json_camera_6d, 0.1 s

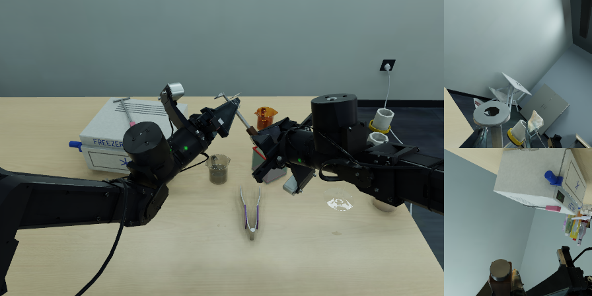R 69 -20 600, -58 -17 80, -68 63 -36, 12. L 16 -80 579, 68 -66 32, 37 -7 -93, 29. Camera 605, 0 -76 -65
{"right": {"position": [0.069, -0.020, 0.600], "rotation": [0.444, 0.755, 0.482, -0.684, 0.633, -0.363], "gripper": 0.012}, "left": {"position": [0.016, -0.080, 0.579], "rotation": [-0.631, -0.750, -0.199, 0.371, -0.067, -0.926], "gripper": 0.029}}

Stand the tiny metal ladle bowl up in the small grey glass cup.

{"right": {"position": [0.069, -0.020, 0.600], "rotation": [0.444, 0.756, 0.481, -0.683, 0.633, -0.363], "gripper": 0.000}, "left": {"position": [0.017, -0.077, 0.584], "rotation": [-0.629, -0.751, -0.202, 0.381, -0.071, -0.922], "gripper": 0.028}}
